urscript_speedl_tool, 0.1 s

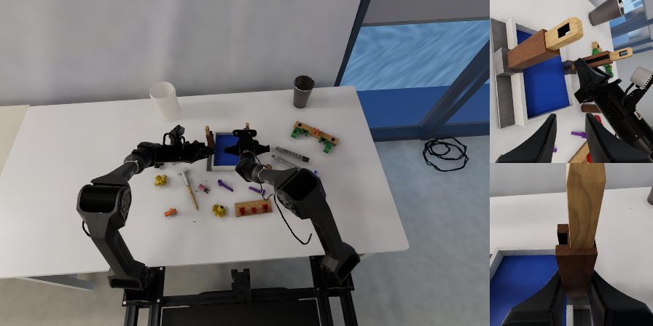R -15 909 610, -1 52 86, 100 0 1, 22. L -153 851 521, 74 57 35, 64 -76 -12, 31. Camera 979, -2 87 49, 100 3 0

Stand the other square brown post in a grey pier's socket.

speedl(in_tool([-0.009, -0.006, 0.002, 0.00, 0.00, 0.00]), a=5) # right
rq_move(255) # right
speedl(in_tool([0.000, 0.000, 0.000, 0.00, 0.00, 0.00]), a=5) # left
rq_move(175) # left
